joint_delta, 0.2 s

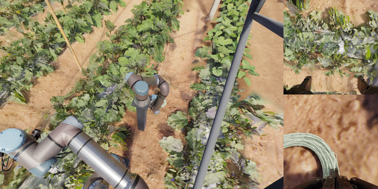R joints 324 37 70 -218 -100 206, -167 -685 132, -34 -19 -92, -47 88 -1, 2. L joints 73 -127 113 -102 -82 -16, 366 362 1214, 46 -1 -89, -1 100 -1, 88. Camera -215 348 1941, 17 -52 -83, -95 -32 0

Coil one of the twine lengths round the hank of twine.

R498503493504500501525
